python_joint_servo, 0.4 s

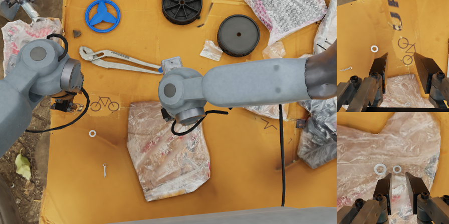R joints -8 73 -83 81 134 -14 55, 308 -21 31, -1 -1 -100, 16 -99 1, 19. L joints 42 -45 20 -98 -139 -19 -77, 357 221 126, 0 0 -100, 93 -37 0, 33. Camera 120 28 1193, 17 -2 -99, -10 -99 0
right.servo_j([-0.144, 1.267, -1.443, 1.413, 2.341, -0.250, 0.962])
right.gripper.move(0.019)
left.servo_j([0.730, -0.778, 0.357, -1.706, -2.419, -0.338, -1.347])
left.gripper.move(0.033)

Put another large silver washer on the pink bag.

right.servo_j([-0.077, 1.085, -1.386, 1.643, 2.350, -0.280, 1.047])
left.servo_j([0.694, -0.739, 0.568, -1.680, -2.307, 0.085, -1.198])
left.gripper.move(0.026)
